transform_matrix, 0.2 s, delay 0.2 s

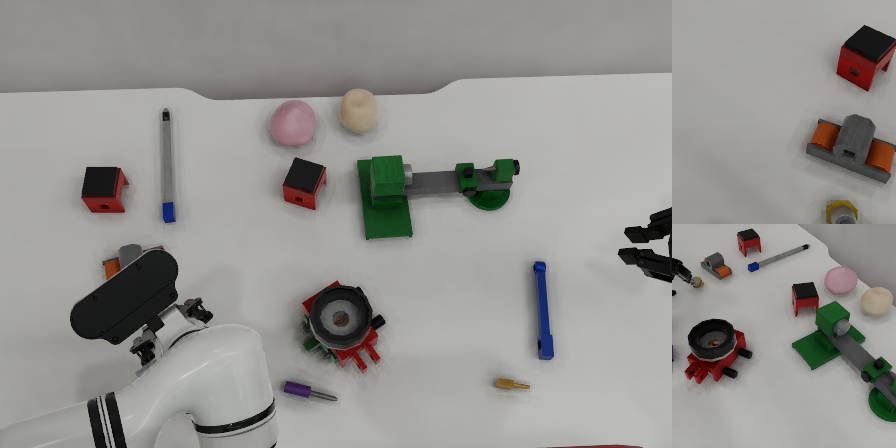R 359 -273 191, 30 60 -74, 89 -45 0, 19. L 345 219 58, 46 35 -82, 61 -79 0, 33. Camera 95 37 796, 45 -2 -90, -5 -100 0
right matrix: 0.340 0.891 0.303 0.359 0.661 -0.455 0.596 -0.273 0.669 -0.002 -0.743 0.191; gripper: 0.019
left matrix: 0.644 0.614 0.456 0.345 0.501 -0.789 0.355 0.219 0.578 0.000 -0.816 0.058; gripper: 0.033

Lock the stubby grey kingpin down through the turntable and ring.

right matrix: 0.339 0.891 0.303 0.359 0.661 -0.455 0.597 -0.274 0.669 -0.002 -0.743 0.191; gripper: 0.018
left matrix: 0.642 0.618 0.453 0.363 0.503 -0.786 0.359 0.232 0.578 -0.003 -0.816 0.040; gripper: 0.034
